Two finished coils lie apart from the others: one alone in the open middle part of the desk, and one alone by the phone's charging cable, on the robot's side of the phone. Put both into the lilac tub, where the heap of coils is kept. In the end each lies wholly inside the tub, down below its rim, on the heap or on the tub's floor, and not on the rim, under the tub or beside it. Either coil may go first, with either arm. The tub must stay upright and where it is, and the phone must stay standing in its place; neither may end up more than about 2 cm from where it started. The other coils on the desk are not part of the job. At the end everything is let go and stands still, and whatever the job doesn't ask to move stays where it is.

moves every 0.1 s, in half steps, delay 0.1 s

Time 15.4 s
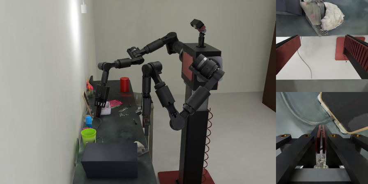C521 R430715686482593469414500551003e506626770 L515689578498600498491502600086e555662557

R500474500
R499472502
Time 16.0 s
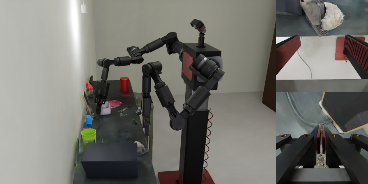C521 R431708687482593469414500551003e504625772 L515689578498600498491502600086e555662557

R500472503
R500472503
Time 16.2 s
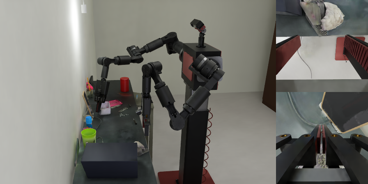C521 R431705687482593469414500551003e504624772 L515689578498600498491502600086e555662557

R500472503
R500472503
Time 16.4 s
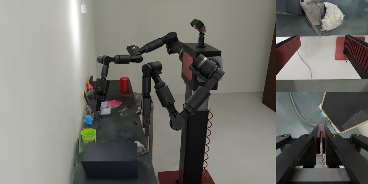C521 R431702687482593469414500551003e503624773 L515689578498600498491502600086e555662557

R500482500
R500494500
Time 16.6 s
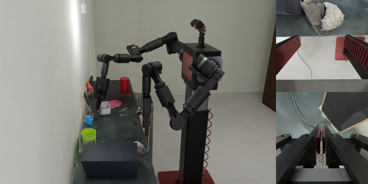C521 R431700687482593469414500551003e503623773 L515689578498600498491502600086e555662557

hold
hold
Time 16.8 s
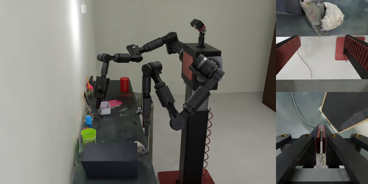C521 R431699687482593469414500551003e503623773 L515689578498600498491502600086e555662557

hold
R506500526503508497497e496510517
R522502591513524488497e488524548
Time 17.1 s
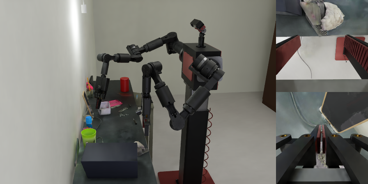C521 R431699688482593470414500552003e503623774 L515689578498600498491502600086e555662557

R537504643522536484497e485532569
R532502628520530489497e489528562
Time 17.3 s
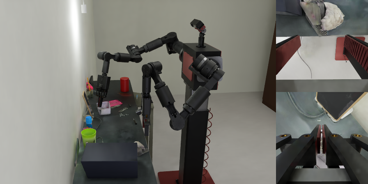C521 R434698698484596476421502561003e502625779 L515689578498600498491502600086e555662557

R513502564511510496497e495514530
R501500517
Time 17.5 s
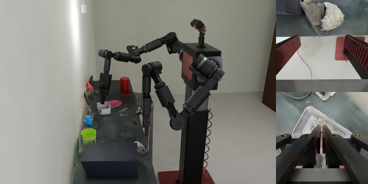C521 R437699710485598484427500568003e500628784 L515689578498600498491502600086e555662557

hold
hold
